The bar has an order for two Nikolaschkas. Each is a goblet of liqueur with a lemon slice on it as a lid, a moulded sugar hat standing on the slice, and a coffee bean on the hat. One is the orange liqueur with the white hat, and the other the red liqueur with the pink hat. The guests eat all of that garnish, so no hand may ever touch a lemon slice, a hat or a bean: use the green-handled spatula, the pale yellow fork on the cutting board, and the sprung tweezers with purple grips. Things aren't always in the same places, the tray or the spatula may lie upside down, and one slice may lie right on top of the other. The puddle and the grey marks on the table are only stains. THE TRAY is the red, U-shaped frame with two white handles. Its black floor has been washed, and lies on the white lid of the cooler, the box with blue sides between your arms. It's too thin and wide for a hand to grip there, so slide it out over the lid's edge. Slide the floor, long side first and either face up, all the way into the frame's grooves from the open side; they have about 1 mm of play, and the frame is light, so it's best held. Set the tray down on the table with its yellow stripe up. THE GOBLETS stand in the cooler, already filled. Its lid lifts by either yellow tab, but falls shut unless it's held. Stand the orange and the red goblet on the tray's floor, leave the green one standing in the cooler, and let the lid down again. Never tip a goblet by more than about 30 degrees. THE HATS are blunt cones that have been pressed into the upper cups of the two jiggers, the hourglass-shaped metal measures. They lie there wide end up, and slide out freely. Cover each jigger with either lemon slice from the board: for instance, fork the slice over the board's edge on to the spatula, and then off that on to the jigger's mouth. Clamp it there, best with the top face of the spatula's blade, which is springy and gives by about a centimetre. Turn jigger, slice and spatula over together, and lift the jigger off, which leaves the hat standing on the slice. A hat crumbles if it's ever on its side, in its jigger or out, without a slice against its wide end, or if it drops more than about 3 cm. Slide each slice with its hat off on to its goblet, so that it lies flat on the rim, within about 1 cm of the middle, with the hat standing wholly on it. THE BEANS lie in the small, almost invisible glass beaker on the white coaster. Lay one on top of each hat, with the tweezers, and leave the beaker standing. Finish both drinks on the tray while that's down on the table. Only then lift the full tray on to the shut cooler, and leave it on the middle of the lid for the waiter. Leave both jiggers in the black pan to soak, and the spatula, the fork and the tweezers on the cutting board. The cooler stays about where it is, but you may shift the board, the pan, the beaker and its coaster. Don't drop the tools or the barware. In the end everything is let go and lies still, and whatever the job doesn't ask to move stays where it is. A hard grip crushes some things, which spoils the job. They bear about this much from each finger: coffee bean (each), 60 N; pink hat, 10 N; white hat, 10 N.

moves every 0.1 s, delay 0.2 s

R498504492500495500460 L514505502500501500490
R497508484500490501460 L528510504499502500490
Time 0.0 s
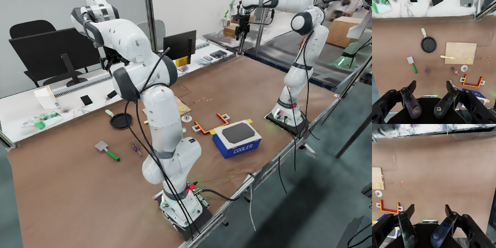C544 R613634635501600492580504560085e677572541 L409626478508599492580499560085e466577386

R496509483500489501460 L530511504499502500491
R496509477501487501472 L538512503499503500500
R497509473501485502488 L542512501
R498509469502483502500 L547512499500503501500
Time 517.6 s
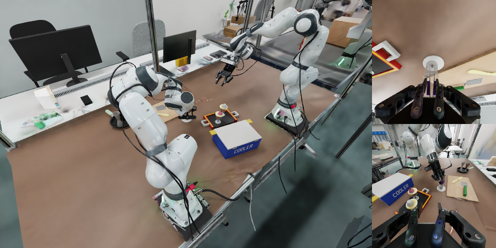C544 R563687552446557438424500565045e672572535 L503721514502580560400502501026e446599405

L500498502
L501500502
L502500501
L502500500
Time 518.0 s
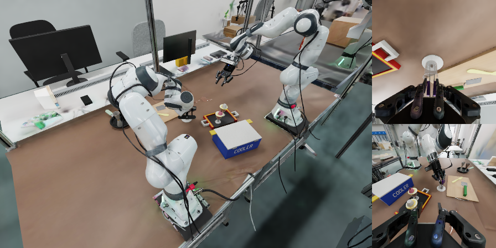C544 R563687552446557438424500566045e672572535 L502721515501580560400501501026e446600405

L502500500
L502500500
L502500500
L502500500
L502500500
L502500500
L502500500
L502500500
L502500500
L502500500
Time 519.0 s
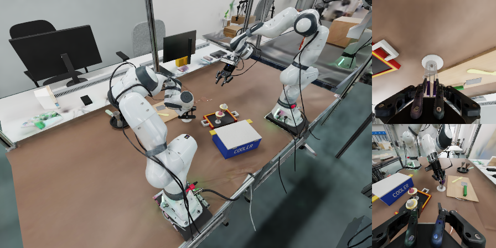C544 R563687552446557438424500566045e672572535 L502721515501580559400502500026e446600405

L502500500
L502496500
L501493500
L501492500502501500500
L500490500505501501500
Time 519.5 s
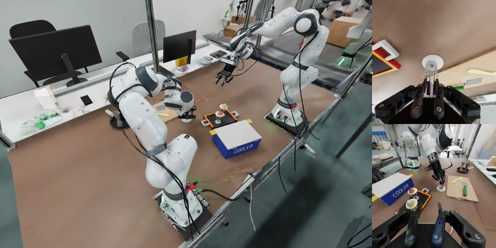C544 R563687552446557438424500565045e672572535 L503721515502581559400502500026e446600405

L500490499508501502500
L500490497511500502500
L500491496509499501500
L498492495506498500500
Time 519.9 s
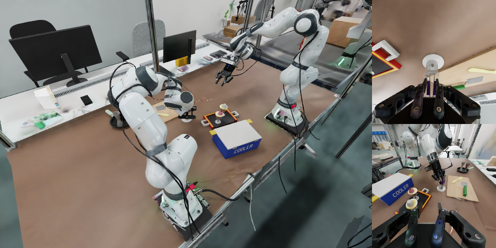C544 R563687552446557438424500565045e672572535 L503720515502578562400501503026e446600405

L497492496504498500500
L495492497504497500500
L495492497504498500500
L496492497504498500500
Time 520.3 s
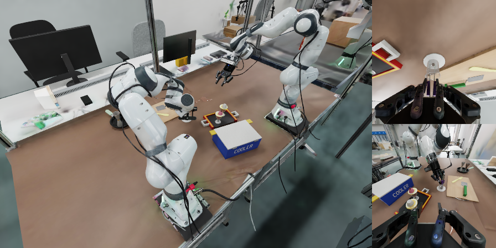C544 R563687552446557438424500565045e672572535 L504720515503577564400501503026e446600405

L496493496504498500500
L497493496504498500500
L497493496503498500500
L497493496503497500500
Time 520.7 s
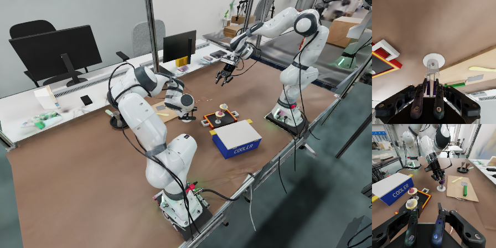C544 R563687552446557438424500566045e672572535 L504720515503577564400501503026e445600405

L496492496503497500500
L496492496503497500500
L496492496503497500500
L496493496503497500500
L496493496503498500500
L496493496503498501500
L496494497503498501500
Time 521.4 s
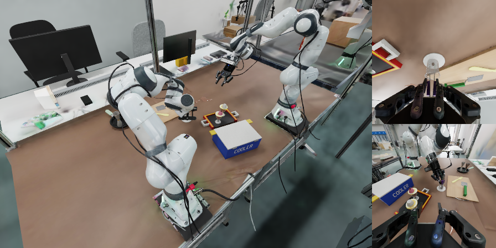C544 R563687552446557438424500566045e672572535 L504719515503576565400501503026e445600405

L497495497503498501500
L497495497
L497495497
L497495497
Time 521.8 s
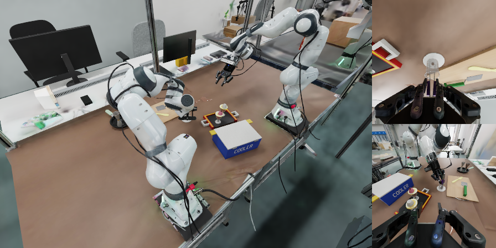C544 R563687552446557438424500565045e672572535 L504719515502576565400501502026e445600405

L497495497
L498496497
L498496497
L498497498
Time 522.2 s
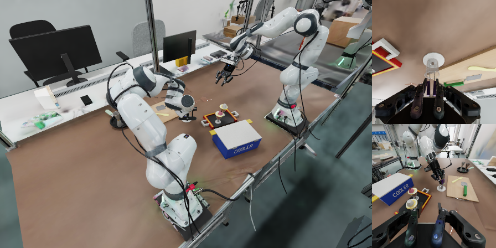C544 R563687552446557438424500565045e672572535 L504719515501575566400501501026e445600404

L498498499
L498498500
L498498500
L498498500
L498498500
L498498500
L498500499
L499501499
L499503499
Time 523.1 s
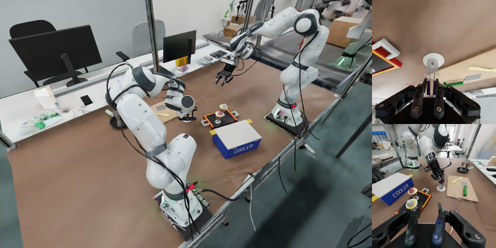C544 R563687552446557438424500565045e672572535 L503719514501575567400501501026e444600404

L499505499
L500506499
L500508499
L500507500
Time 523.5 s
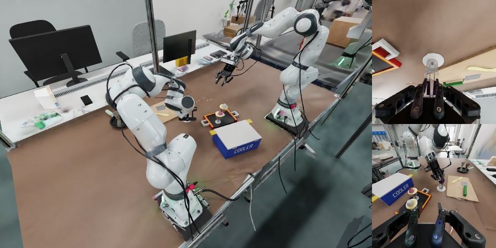C544 R563687552446557438424500565045e672572535 L503719514501574567400500501026e444600404

L501507500
L501507500
L501506500
L501506500
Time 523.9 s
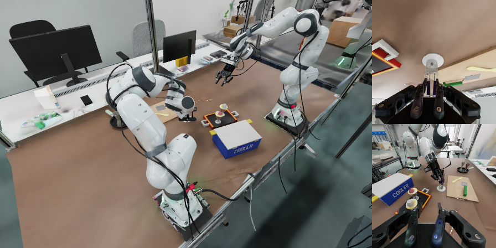C544 R563687552446557438424500565045e672572535 L503719514500574567400500501026e444600404

L501506500
L501506500
L501506500
L501506501
L502505501
L503504502
L504502502
L503502503
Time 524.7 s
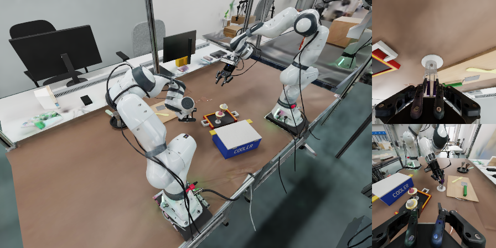C544 R563687552446557438424500565045e672572535 L502720513500575567400500500026e444600404

L503501503
L503501503
L503501503
L503501503
L503501503
L502501503
L501501503
L500500503
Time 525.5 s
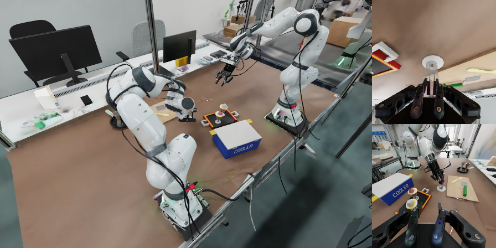C544 R563687552446557438424500565045e672572535 L503721513501575567400500501026e444600404

L500500503
L500500503
L500500503
L500500503
L500500503
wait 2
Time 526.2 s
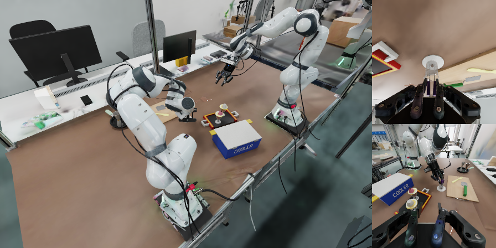C544 R563687552446557438424500565045e672572535 L503721514500575567400500501026e444600404

hold
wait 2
L500501499499501500495
L500501499499501500495
L500501499499501500495
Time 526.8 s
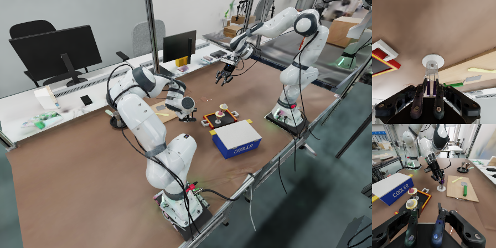C544 R563687552446557438424500565045e672572535 L503721514500574567400500501026e444601405

hold
hold
hold
hold
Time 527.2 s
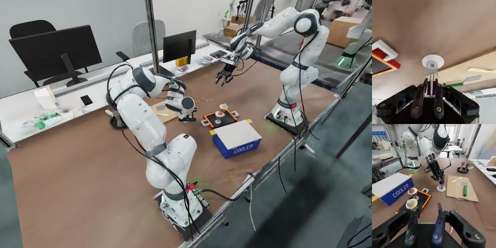C544 R563687552446557438424500565045e672572535 L503721514500574567400500501022e444601405

hold
hold
hold
hold
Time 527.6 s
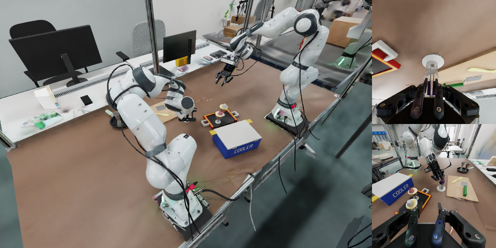C544 R563687552446557438424500565045e672572535 L503721514501575567400500501022e444601405

hold
hold
hold
L501496499
L501492498
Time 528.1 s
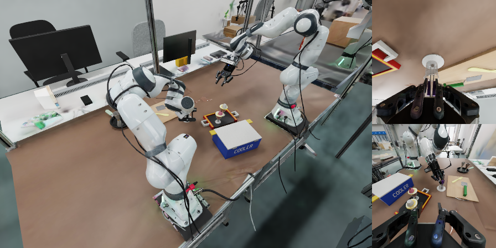C544 R563687552446557438424500565045e672572535 L503721514501575566400500502022e444601405

L501486498
L500481499
L498474500
L496468500
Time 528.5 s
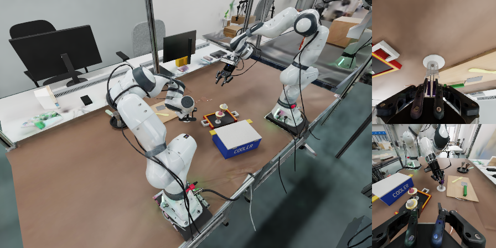C544 R563687552446557438424500565045e672572535 L504721514502576565400502502022e444600404

L493463499503499502500
L492460498503499503500
L491459495503499503500
L491460493502499504500
